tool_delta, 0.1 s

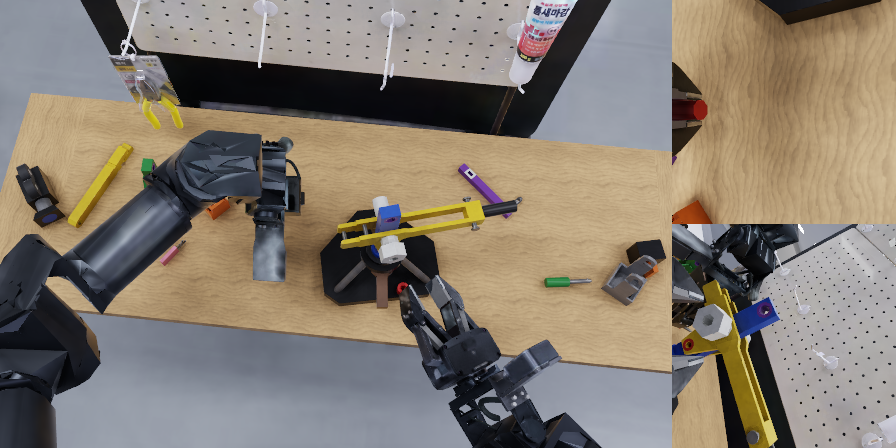R 114 863 237, -46 2 89, 80 45 40, 42. L -92 1006 421, -1 97 26, -100 -1 -1, 15. Camera 1164, 0 93 36, 100 0 0

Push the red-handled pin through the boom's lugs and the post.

R500500500500500500501 L492501475500499500485
